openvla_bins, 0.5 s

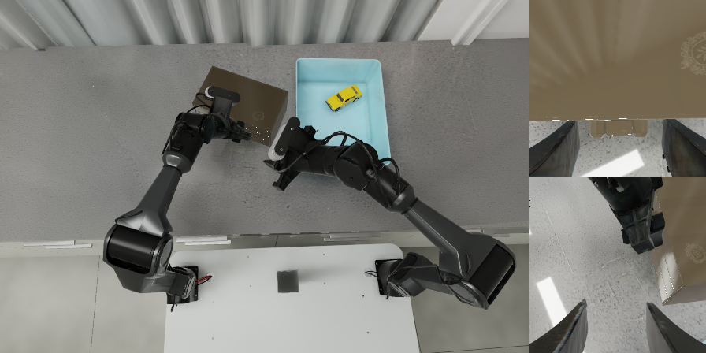R 25 -48 694, -62 -11 78, 48 -84 27, 40. L -93 -135 827, 23 -16 96, 92 34 -16, 56. Camera 824, -1 -31 -95

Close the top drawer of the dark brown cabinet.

128 128 128 128 128 128 101 124 135 124 128 128 128 144
